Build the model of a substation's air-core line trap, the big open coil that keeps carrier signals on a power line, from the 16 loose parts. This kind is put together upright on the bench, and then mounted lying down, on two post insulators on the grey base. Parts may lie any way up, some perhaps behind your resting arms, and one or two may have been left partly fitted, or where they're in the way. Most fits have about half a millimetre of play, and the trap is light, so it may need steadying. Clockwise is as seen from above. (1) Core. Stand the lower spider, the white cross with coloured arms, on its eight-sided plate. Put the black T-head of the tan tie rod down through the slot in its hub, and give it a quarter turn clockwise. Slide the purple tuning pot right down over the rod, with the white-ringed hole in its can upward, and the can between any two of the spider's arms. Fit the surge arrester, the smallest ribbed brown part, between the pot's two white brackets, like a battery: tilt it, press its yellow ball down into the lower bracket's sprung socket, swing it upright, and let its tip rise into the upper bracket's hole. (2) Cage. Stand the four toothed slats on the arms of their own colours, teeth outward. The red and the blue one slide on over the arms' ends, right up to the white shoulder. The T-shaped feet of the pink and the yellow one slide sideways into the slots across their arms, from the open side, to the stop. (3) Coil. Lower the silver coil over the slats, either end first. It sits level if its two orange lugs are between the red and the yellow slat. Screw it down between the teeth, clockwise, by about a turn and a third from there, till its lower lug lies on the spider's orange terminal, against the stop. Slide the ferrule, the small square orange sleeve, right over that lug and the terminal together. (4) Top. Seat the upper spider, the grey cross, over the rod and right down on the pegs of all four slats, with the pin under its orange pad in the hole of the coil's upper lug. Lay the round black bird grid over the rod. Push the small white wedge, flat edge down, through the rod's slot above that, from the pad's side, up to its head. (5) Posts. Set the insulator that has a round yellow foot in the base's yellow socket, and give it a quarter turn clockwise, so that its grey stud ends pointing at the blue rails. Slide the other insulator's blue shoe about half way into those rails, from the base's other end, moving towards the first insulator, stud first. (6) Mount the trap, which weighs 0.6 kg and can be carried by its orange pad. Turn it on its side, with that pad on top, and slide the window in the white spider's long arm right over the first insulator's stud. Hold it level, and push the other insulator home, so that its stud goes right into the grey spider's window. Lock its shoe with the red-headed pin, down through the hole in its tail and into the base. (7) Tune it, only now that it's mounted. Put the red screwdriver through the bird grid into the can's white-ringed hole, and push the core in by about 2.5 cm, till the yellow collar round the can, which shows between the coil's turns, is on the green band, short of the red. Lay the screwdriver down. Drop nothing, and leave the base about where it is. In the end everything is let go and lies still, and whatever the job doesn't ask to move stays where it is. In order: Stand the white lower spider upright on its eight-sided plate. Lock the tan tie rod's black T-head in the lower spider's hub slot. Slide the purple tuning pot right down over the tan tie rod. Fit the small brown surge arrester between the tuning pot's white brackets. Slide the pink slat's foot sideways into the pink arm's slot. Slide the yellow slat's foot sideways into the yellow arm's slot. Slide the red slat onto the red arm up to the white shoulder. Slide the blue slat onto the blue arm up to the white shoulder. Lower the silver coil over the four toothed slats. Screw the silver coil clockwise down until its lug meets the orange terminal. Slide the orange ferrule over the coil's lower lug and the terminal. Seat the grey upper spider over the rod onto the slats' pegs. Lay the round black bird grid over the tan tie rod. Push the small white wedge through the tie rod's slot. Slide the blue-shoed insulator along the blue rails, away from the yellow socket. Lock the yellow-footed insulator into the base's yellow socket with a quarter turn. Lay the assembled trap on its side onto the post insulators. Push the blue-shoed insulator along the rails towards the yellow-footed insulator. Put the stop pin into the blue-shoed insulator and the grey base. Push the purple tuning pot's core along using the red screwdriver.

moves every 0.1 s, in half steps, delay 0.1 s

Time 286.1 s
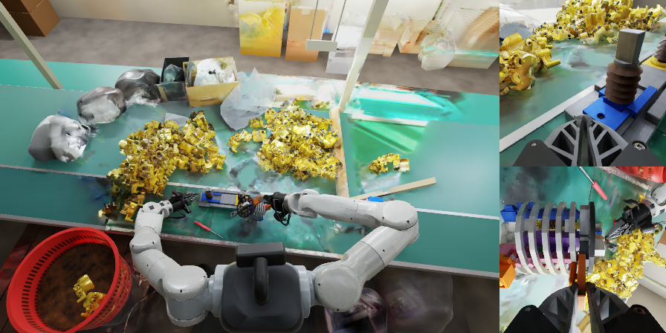C557 R506776385433564538429431492008e607696327 L429816411572539558563500422000e405740316

R423424495506508468493
R418424498506508468493
R416426499506508468493
R414432505506510468494
R413436509506510468494
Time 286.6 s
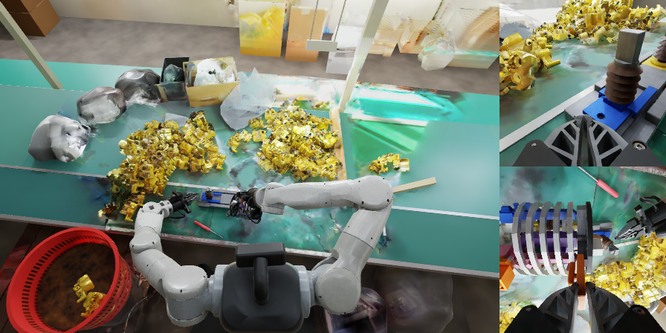C557 R488762382462582543409457500008e584681341 L429816411572539558563500422000e405740316

R409442507506508470494
R408446509506508475494
R409456520506510477494
R408464530506510477494
R417484546505510479493
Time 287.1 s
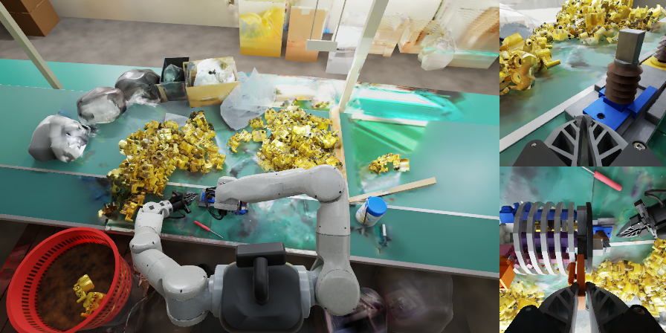C557 R467752383490588547401485507008e548672345 L429816411572539558563500422000e405740316

R426502557504508482494
R449514559503508486494
R459514554501508490494
R476508540502506494494
R486502529
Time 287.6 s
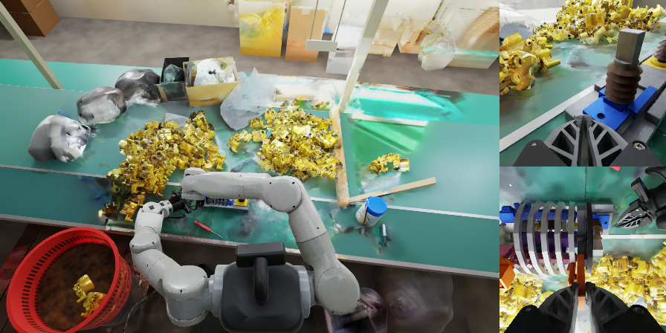C557 R452754394505587548401499512008e522679342 L429816411572539558563500422000e405740316

R496498518
R499496510
R500496506
R503494505
R502494507
R501494504
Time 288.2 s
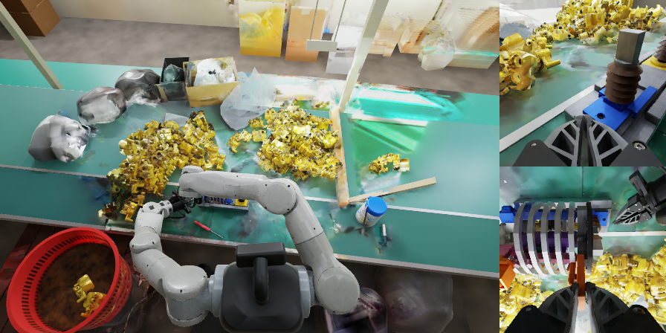C557 R451755396506587549401499513008e519681341 L429816411572539558563500422000e405740316

R499496502
hold
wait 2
R500502513501500498494
R500506525500500494493
R503510535500500494494
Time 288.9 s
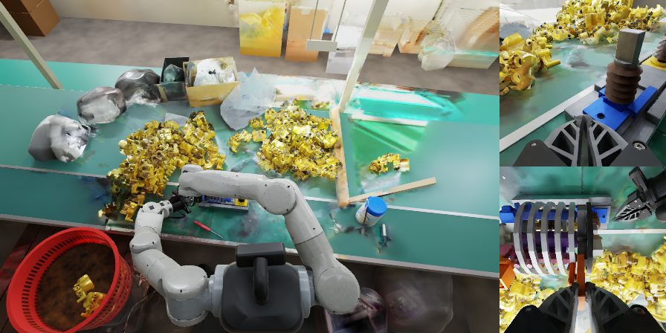C557 R450754398506587549401500513008e519682341 L429816411572539558563500422000e405740316

R504510537499500496493
R506508538
R507508534
R506506525
R507504517
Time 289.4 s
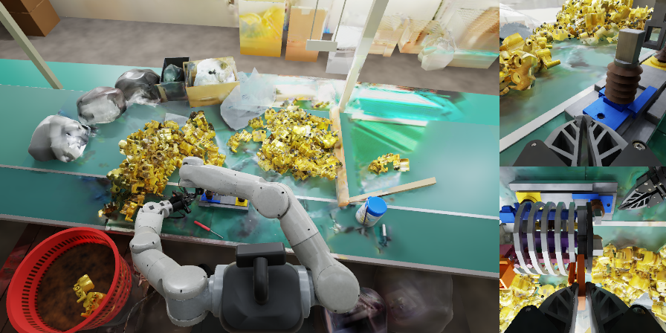C557 R451756407508587549401503512008e515687340 L429816411572539558563500422000e405740316

R502504507
R501504503
hold
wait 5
R504500499
R508500501498500499494
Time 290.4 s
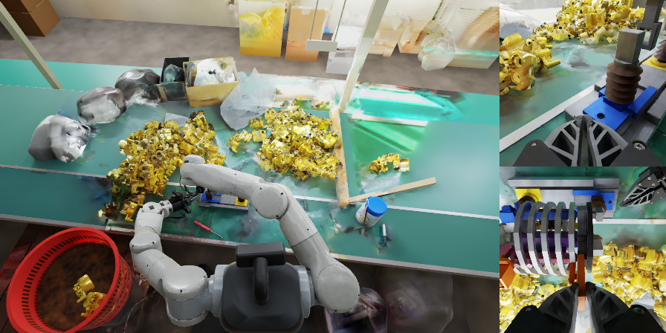C557 R452756409509587549401503512008e515688340 L429816411572539558563500422000e405740316

R510498501
R511498499
R509498497
R508498496
R507498498
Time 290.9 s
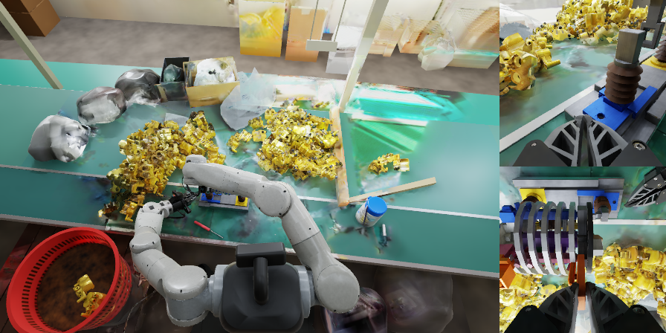C557 R454757409509587548401504512008e517687341 L429816411572539558563500422000e405740316

R506498500
R503498499
hold
hold
hold
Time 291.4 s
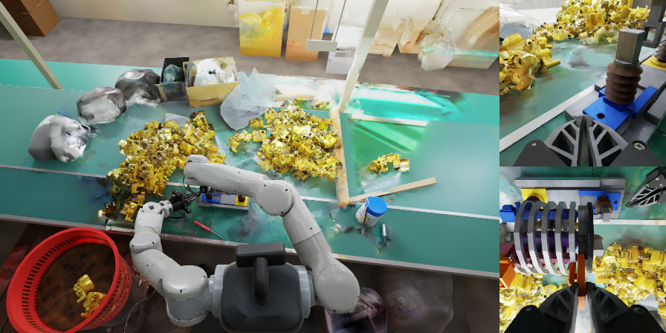C557 R455756409509587548401503512008e518686342 L429816411572539558563500422000e405740316

R504500499
R507500498
R509500499
R509500497
R507500498
R504502499
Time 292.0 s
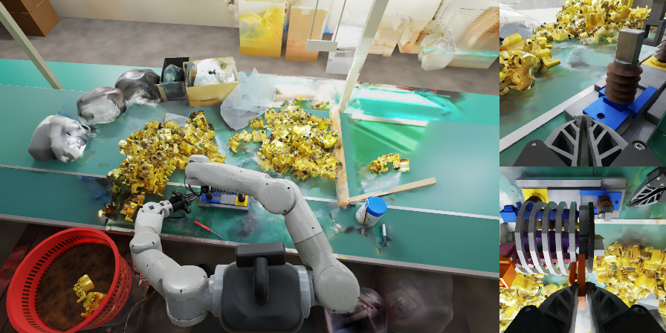C557 R456756408508587549401503512008e520685342 L429816411572539558563500422000e405740316

R503502499
R503502499
R503502499
R503502499
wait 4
L504506499
R500502500499500497493 L509510499
L513514498
R497502501 L513514498
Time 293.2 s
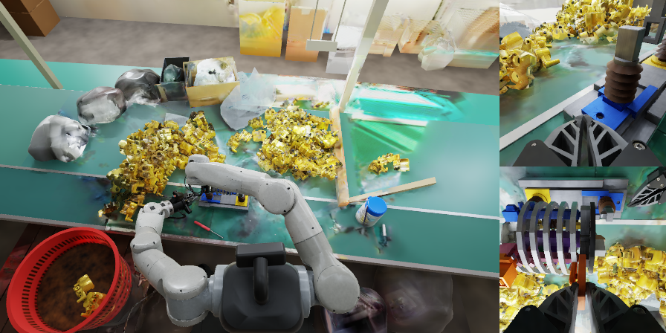C557 R457756408509587548401504512008e520685342 L430817411571539558563500422000e406740316

R497500501 L511514498
L509512497
L505508497
L503504499
L503502499
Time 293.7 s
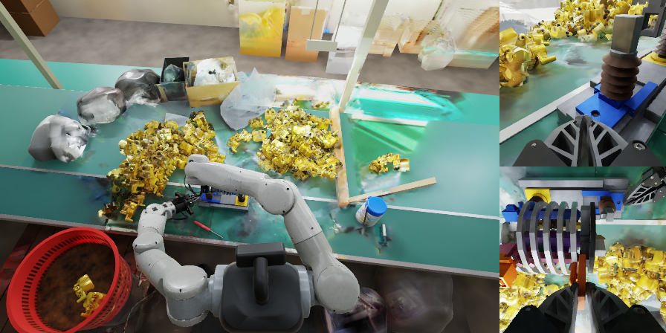C557 R457756408510587548401504513008e519685342 L431819411571539558563500422000e407741317

L504502499
L503502499
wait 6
R499498497
R501496498
R501496498
R502494501
R500496500
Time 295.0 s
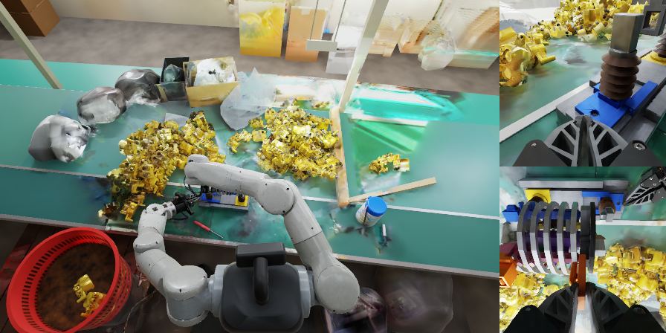C557 R456756408510587548401504512008e519685342 L432819411572539558563500422000e407742317

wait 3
R496498501
R491498503
R486500504
R488502504
R493502502
hold
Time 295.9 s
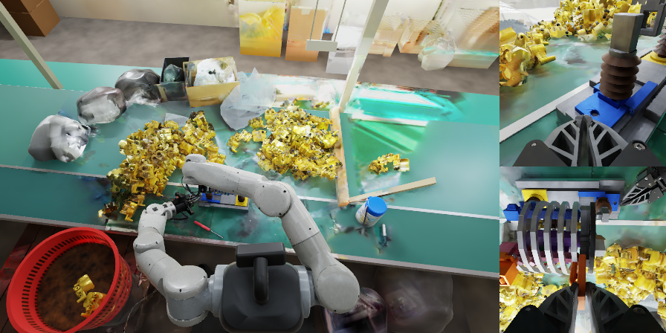C557 R454756408510587548401504512008e516686341 L432819411572539558563500422000e407742317

hold
hold
R499500504499500497493
R497500503499500496493
R497502503499502496493
Re491516497 Le498498499
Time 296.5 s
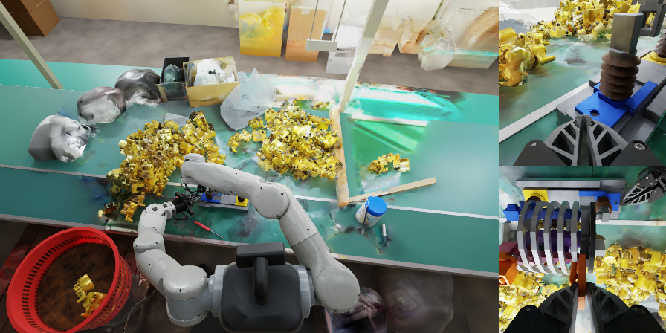C557 R454756409511587547401506513008e515688340 L432819411572539558563500422000e407742317

Re501514504 Le498498499
R497500501
R500500500
R506500500
R509498499
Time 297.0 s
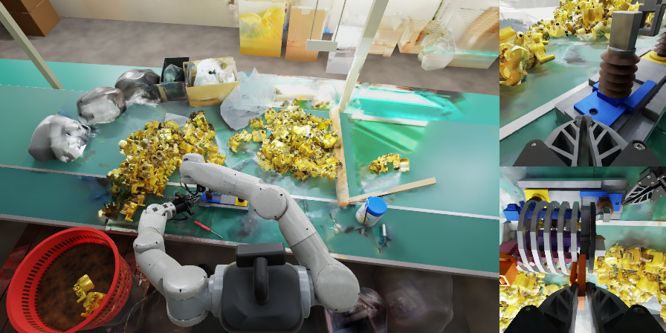C557 R454756409513587547401507513008e514690340 L432820411572539558563500422000e407742317

R509498499
R507498498
R508498501
R506498500
R504498499
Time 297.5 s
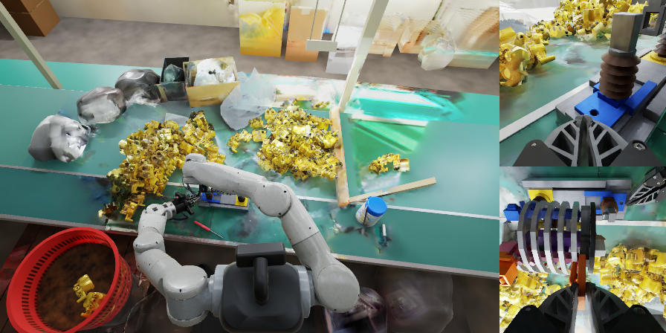C557 R456756409513587547401507513008e517688342 L432819411572539558563500422000e407741317

hold
hold
hold
hold
hold
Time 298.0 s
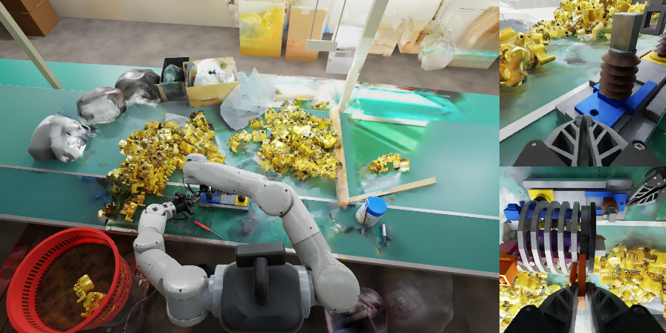C557 R457756408512587547401507513008e517688342 L432819411572539558563500422000e407741317

hold
hold
R501500503 L504500499
R501502503 L509500499
L514500496
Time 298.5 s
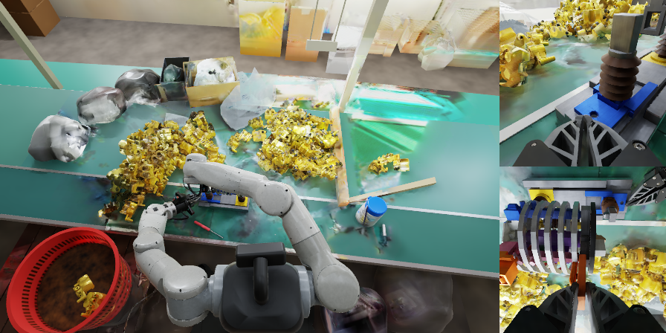C557 R457756409513587547401507513008e517688342 L432819411571539558563500422000e407741317

R501502503 L514500496
L518500496
L516502495
L510502495
L503500497
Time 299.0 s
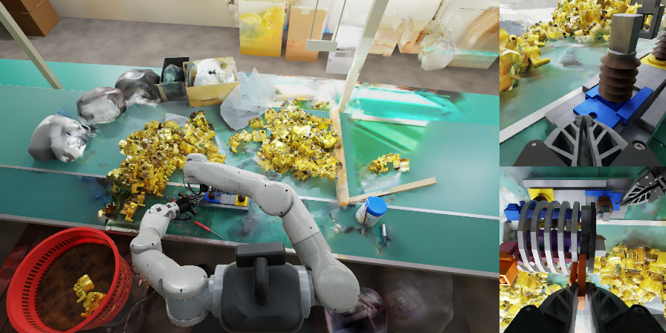C557 R457756409513587547401507513008e517688342 L436819410572539558563500422000e405740316

hold
hold
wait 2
R501502498 L503502499
R501504498 L509502499
R501504498 L513500498
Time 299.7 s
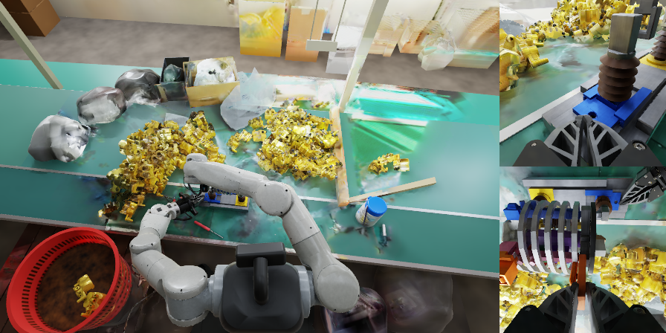C557 R457756409513587547401507513008e518688342 L437819410571539558563500422000e405740315

L514500496
L511500498
L511500498
L509500497
L509500497
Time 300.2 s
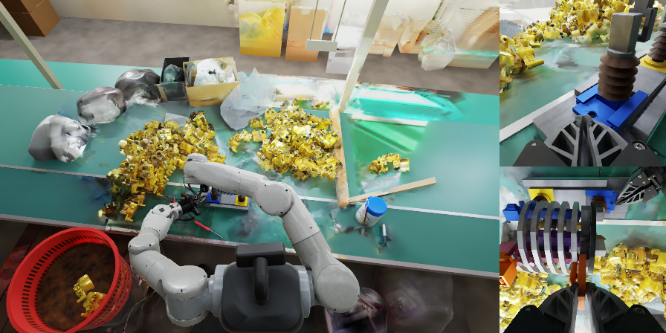C557 R457757409513587547401507513008e518688342 L439819410571539558563500422000e404739315

L509500499
L509500499
L509500499
L509500497
L509500499
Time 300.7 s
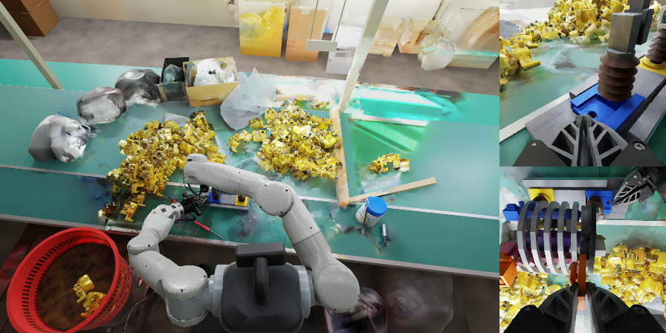C557 R457757409513587547401507513008e518688342 L441819410571539558563500422000e403739314

L507500498
L504500499
L504500499
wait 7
L500500500
L496502501
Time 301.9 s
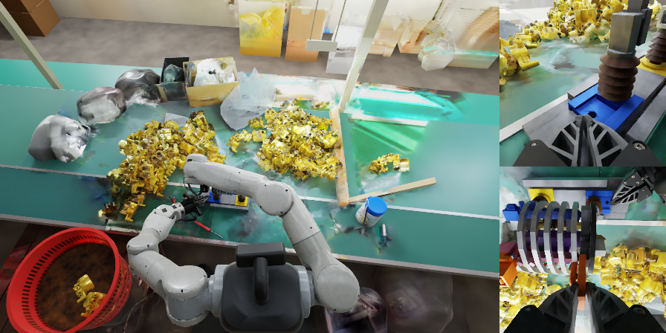C557 R457757409513587547401507513008e518688342 L442819410571539558563500422000e403739314

L496500499
hold
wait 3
R500500500501500498514
R500500500501500498511
R496500501500500500507
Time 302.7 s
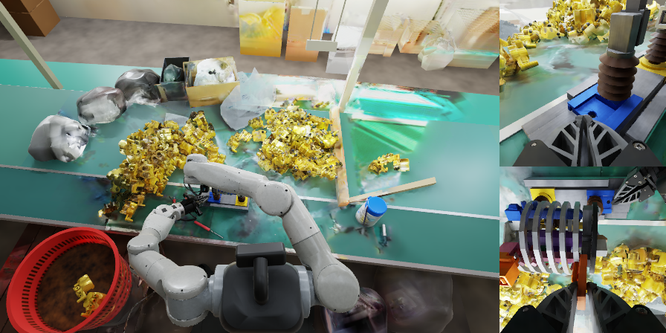C557 R457757409513587547401508513014e517688342 L442819409572539557563500422000e403739314

R496500499
hold
hold
hold
hold
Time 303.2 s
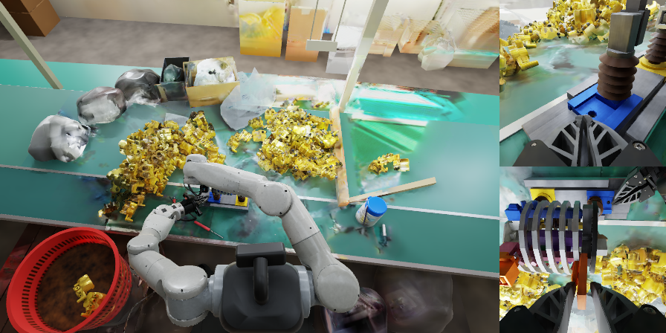C557 R457757409513587547401508513018e518688342 L442819409572539558563500422000e403739314

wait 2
R497488495 L491496495
R496478488 L483492488
R499460470502496501500 L476488483504500508500
R506448456503492503500 L477488482506504513500
R526458435505486504500 L476486483514510526500
R546480419509480505500e591414499 L474486489522514541500
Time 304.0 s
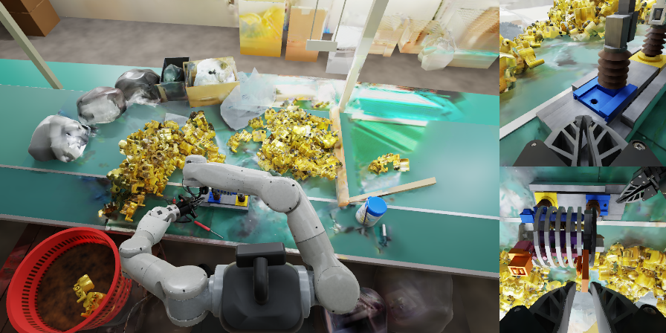C557 R458749402510587549401505511018e523680342 L436818406569543559561508422000e398734310

R546494412511474504500e585420491 L472482490526520553500
R546498412513474500500 L470482490528526560500
R522518429510478501500 L469482492526528561500
R500532445509480503500 L473484493525530563500
R487570477513476504500 L474484495523532563500
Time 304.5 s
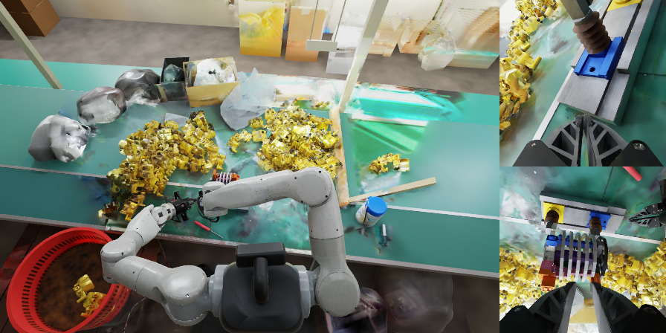C557 R465748383495581558400500492018e540667342 L425815403552562558527553419000e390723305

R481600500518472504500 L473486493519534561500
R484624509519472500500e455548514 L472484495517536563500
R480628516521472501500e447560514 L472486497515538562500
R484618522519478500500 L473488497511540561500
R487606521516482501500 L470490496509540562500
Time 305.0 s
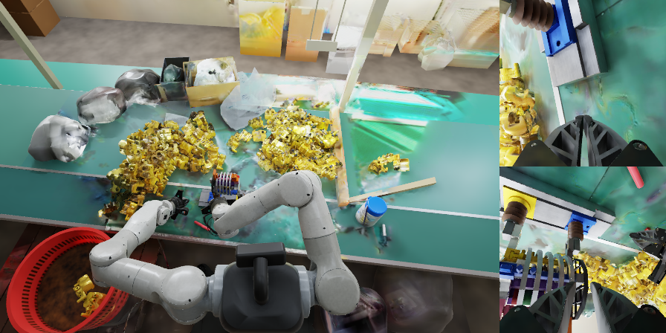C557 R458773385475568569406499467018e532676345 L416812402529578556464563431000e387716302

R490582518513488500500 L470488496504540563500
R494568513509492499500 L468488495502542562500
R494542511506494500500e499550510 L466488499499544559500
R500530506e511542512 L463492496495542559500
R502518501 L466492499494540555500
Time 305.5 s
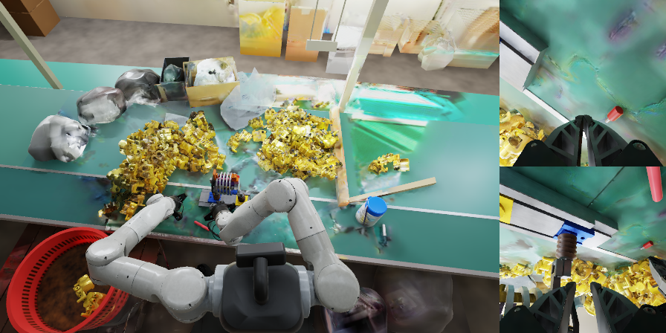C557 R455789389467561572410502457018e526690347 L406810400502586551413527458000e386712303

R501508498 L469496498492536548500
L470500502493528540500
Re516516508 L475504504494524532500
Re520518511 L478516509496516520500
R503504499 L483526513497506509500
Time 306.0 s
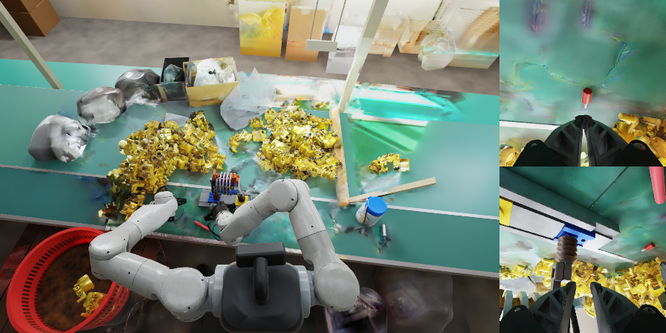C557 R455791389468561572409502458018e528694348 L399810400484587547402491484000e388710306

L488526511
L493520508
Re515514507 L496510505
Re515514507 L499504502
hold
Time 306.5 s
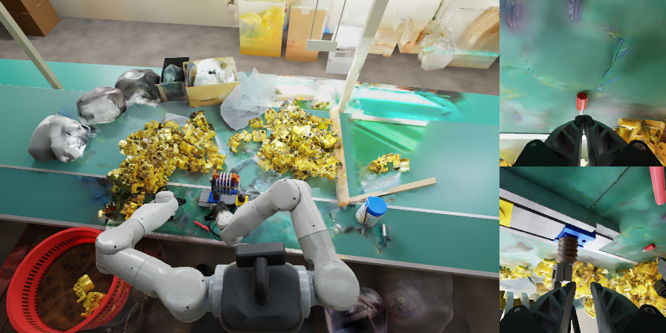C557 R455791389468561572409502458018e529695349 L397815402482587546402488485000e390712310

hold
hold
hold
hold
hold
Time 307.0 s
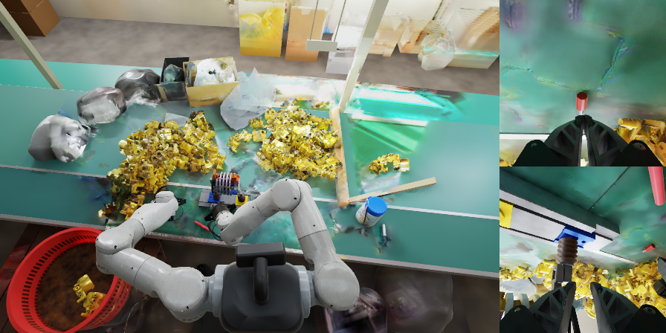C557 R455791389468561572409502458018e530696349 L397815402482587547402488485000e390712310

hold
hold
L499510504502504501525
L497520508502508501525
L492532510500508500517
L491536514500508500500
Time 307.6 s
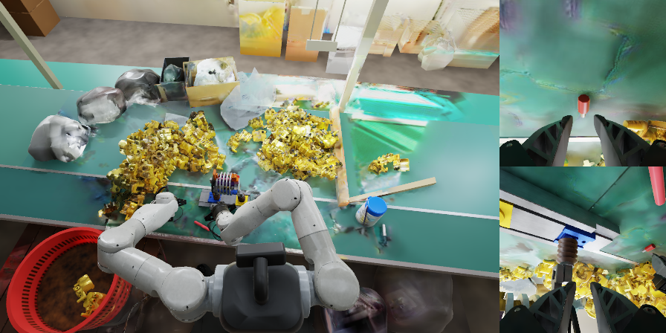C557 R455791389468561572409502458018e530696349 L397818404484586548401488489023e391713311

L489536513
L490532511
L492524510
L494516506
L497508503
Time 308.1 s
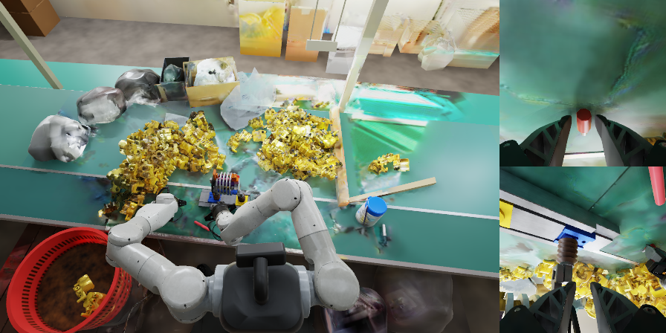C557 R455791389468561572409502458018e530696349 L396825407486586549401488493024e394717316

hold
hold
hold
hold
L500500500500498500476
L500500500500500500476
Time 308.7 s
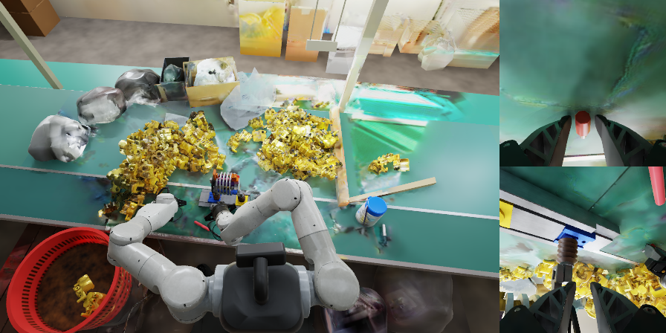C557 R455791389468561572409502458018e530696349 L395826407485586548401488492019e395718317

L500500500500500500487
L500500500500500500488
L500500500500500500488
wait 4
L500488500
L500476500
L503462503501496496490
L511456504503494492490
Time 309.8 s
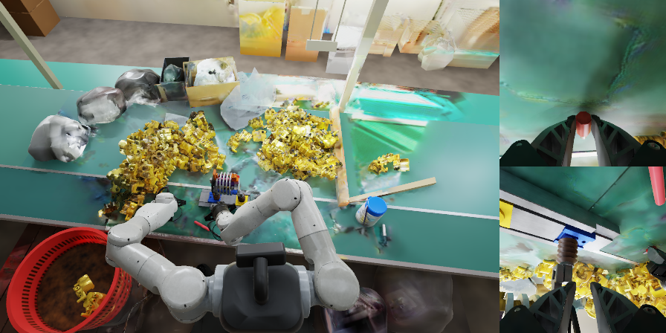C557 R455791389468561572409502458018e530696349 L396823407485587548401488491013e394716315

L526460505506482477490
L536466506508470465490
L540470505507462454490
L548474501506456445490
L547478503503454442490
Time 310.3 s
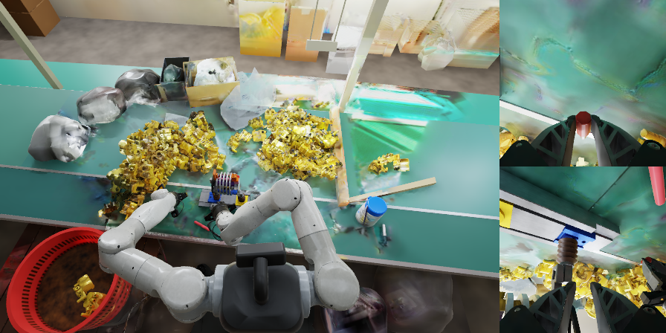C557 R455791389468561572409502458018e530696349 L404815407499587550408519467013e391714311

L547480503501456441490
L543482504497456440490
L542484501495456441490
L539484503490456442490
L539486503488456441490
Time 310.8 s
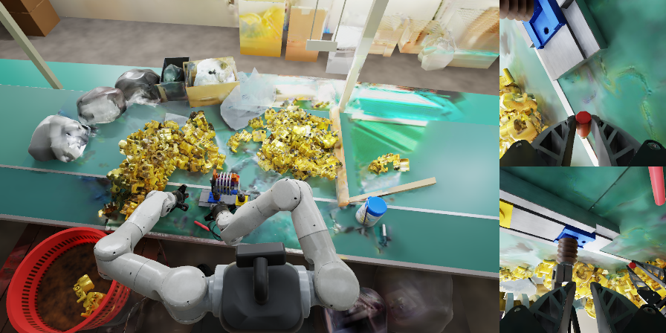C557 R455791389468561572409502458018e530696349 L417810408525581553453558434013e389716307

L539486505486458442490
L537486502482460441490
L541486503478462440490
L543488504478464440490
L546490503476466441490
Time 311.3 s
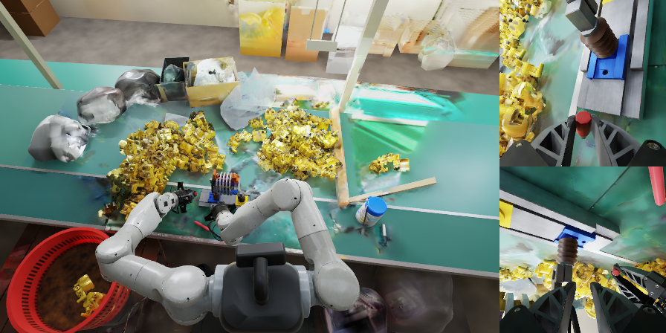C557 R455791389468561572409502458018e530696349 L428806408548569554516553417013e390720306

L546492503471468442490
L547492505472472446490
L543494504474476453490
L537500502479482461490
L534504501483486469490
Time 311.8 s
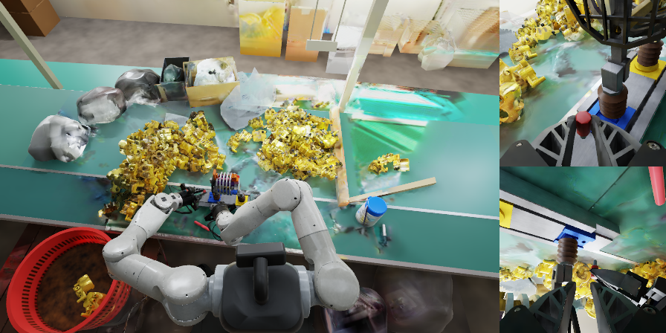C557 R455791389468561572409502458018e530696349 L441804409565554554556513418013e392725308

L523518501487492481490
L516528501494496492490
L506526502
L499520502
L497510501
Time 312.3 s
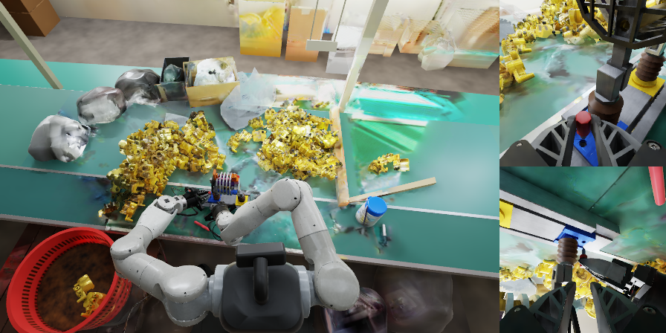C557 R455791389468561572409502458018e530696349 L445809409568550553561500421013e395730310

L500506500
hold
hold
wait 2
L501506498501502498490
L501512498
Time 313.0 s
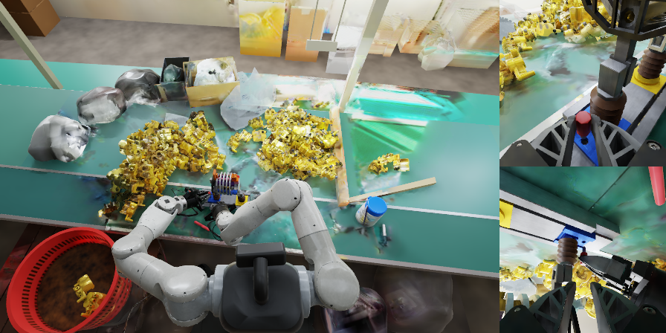C557 R455791389468561572409502458018e530696349 L445810409569549553561500421013e396730311

L499516497
L501512498
L500508500
L499508502
L500508500
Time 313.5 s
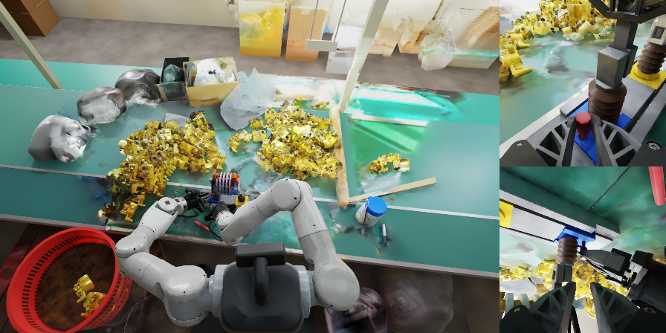C557 R455791389468561572409502458018e530696349 L446813409569549553561500421013e397732312

L500508500
L500508500
L500506500
hold
hold
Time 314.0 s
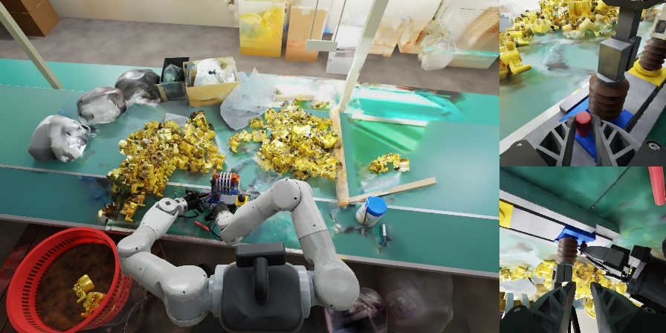C557 R455791389468561572409502458018e530696349 L446814409569549553561500421013e398733312

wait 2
L500504500
L500506500
L500506500
L500506500
L500504500
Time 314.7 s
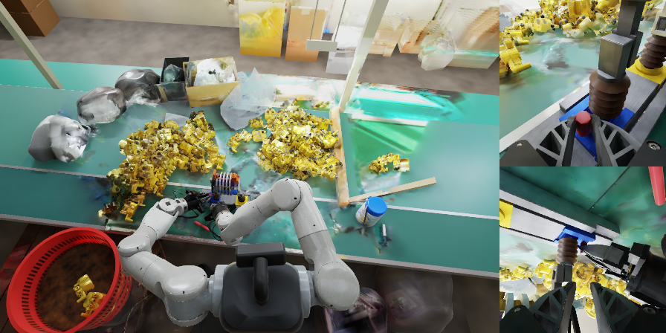C557 R455791389468561572409502458018e530696349 L446815409569549553561500421013e399734313

hold
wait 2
L500500500501500498514
L500500500501500498507
hold
hold
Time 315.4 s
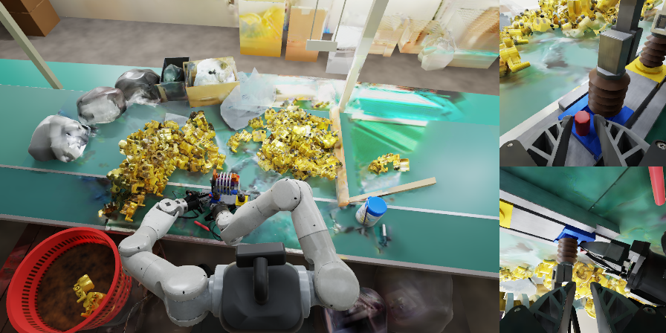C557 R455791389468561572409502458018e530696349 L446816409569549553561500421021e399734313

hold
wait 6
R503488497 L494494494
R506474494 L485486489
R513442487502500501500 L476478483503502503500
R517418482 L477474482504506506500
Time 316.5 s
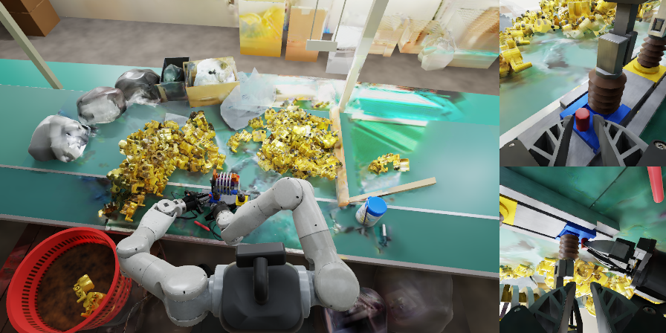C557 R456787388468561572409502458018e532692349 L443814407569549553561500421020e397733311

R520390477503498503500 L484480486511514516500
R525374475505498504500 L490488486519522525500
R523370480508498503500 L492488487528534535500
R519374487506498502500 L488488485534544543500
R507400517506500502500 L488486485536548544500
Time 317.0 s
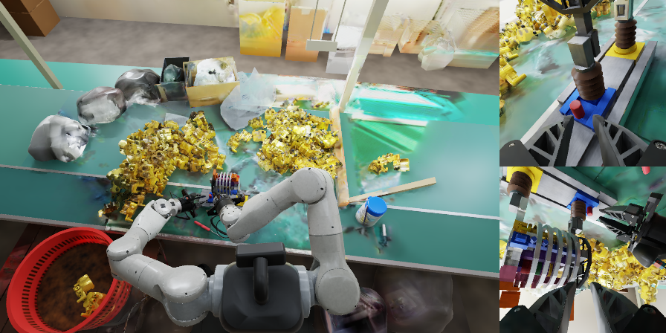C557 R462759383467558574409502458018e543674346 L440811403569556547539526412020e393727308

R496424543505500504500 L489488484537550542500
R480462578505500504500 L491490484535552539500
R465486604505500504500 L491490484534554537500
R457502604 L490492486535556535500
R451502595504502501500e449528506 L492494487535558535500
